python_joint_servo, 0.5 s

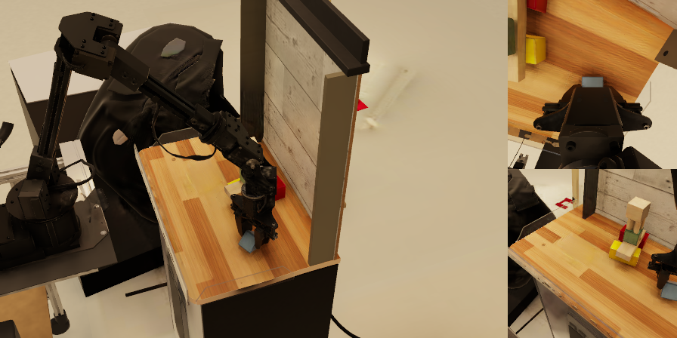R joints -20 21 21 0 46 -43, 300 -126 28, 2 -1 -100, 36 -93 1, 28. Camera 40 -763 758, 29 70 -65, 93 -38 0
arm.servo_j([-0.356, 0.370, 0.368, 0.005, 0.811, -0.751])
arm.gripper.move(0.028)

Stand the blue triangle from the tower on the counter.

arm.servo_j([-0.362, 0.398, 0.382, 0.020, 0.783, -0.760])
arm.gripper.move(0.000)
